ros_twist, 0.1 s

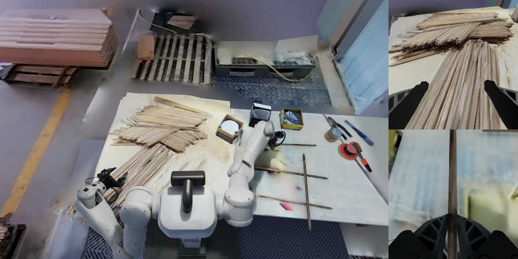R 490 -555 42, 8 -50 -86, -99 3 -11, 11. L 257 400 157, 74 -32 -58, -39 -92 2, 82. Camera -192 -32 1361, 51 1 -86, 0 -100 -1

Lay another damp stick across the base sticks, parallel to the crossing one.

right_twist: {linear: {x: -0.208, y: 0.021, z: -0.011}, angular: {x: -0.06, y: 0.10, z: 0.88}}
right_gripper: {position: 0.000}
left_twist: {linear: {x: 0.000, y: 0.000, z: 0.000}, angular: {x: 0.00, y: 0.00, z: 0.00}}
left_gripper: {position: 0.082}
